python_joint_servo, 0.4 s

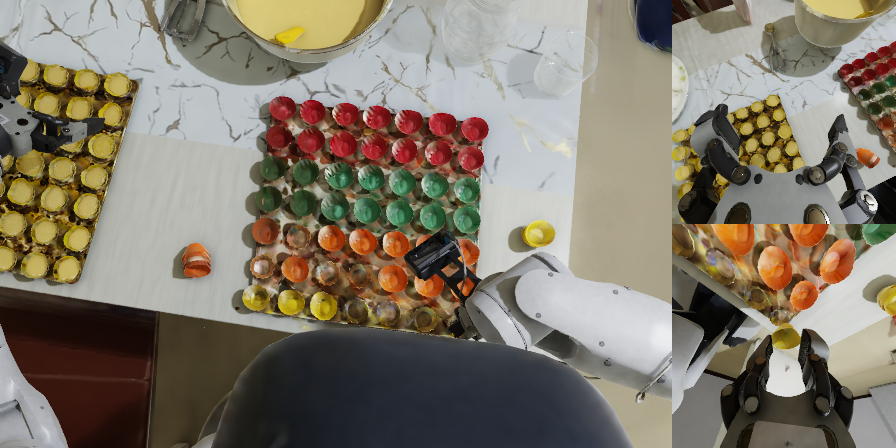R joints -11 -38 -7 -127 -18 34 79, 261 -156 86, 1 1 -100, 70 -71 0, 37. L joints 81 -65 -124 -99 42 -47 -66, 459 441 195, 76 -32 -56, -40 -92 -1, 121. Camera 184 29 980, 19 3 -98, 15 -99 0
right.servo_j([-0.195, -0.657, -0.119, -2.210, -0.322, 0.593, 1.376])
right.gripper.move(0.037)
left.servo_j([1.409, -1.135, -2.158, -1.726, 0.729, -0.813, -1.160])
left.gripper.move(0.121)

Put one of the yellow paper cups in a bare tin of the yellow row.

right.servo_j([-0.197, -0.685, -0.205, -2.197, -0.341, 0.595, 1.315])
right.gripper.move(0.036)
